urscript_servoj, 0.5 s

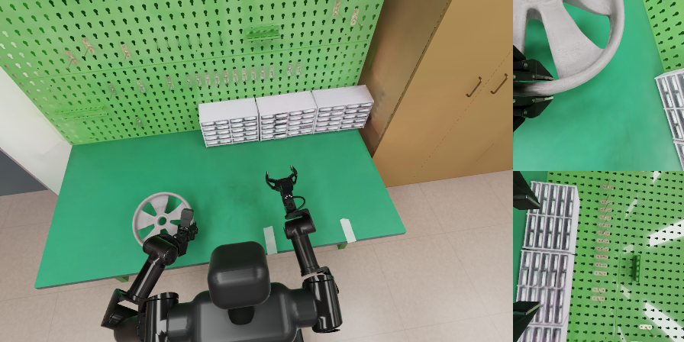R joints -12 -9 9 -87 -6 -2 -3, 651 -203 261, 98 11 14, 10 -99 8, 107. L joints -5 43 -20 -117 57 57 33, 485 243 89, 72 -5 -70, -23 -96 -17, 19. Camera -128 -49 1390, 56 -4 -83, -11 -99 -3
servoj([-0.2037, -0.1512, 0.1498, -1.5164, -0.1030, -0.0267, -0.0445]) # right
rq_move(0) # right
servoj([-0.0909, 0.7543, -0.3557, -2.0465, 1.0028, 0.9862, 0.5795]) # left
rq_move(209) # left

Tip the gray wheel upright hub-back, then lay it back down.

servoj([0.1652, 0.8356, -0.3684, -2.1573, 0.6668, 0.4973, 0.5642]) # left
rq_move(255) # left
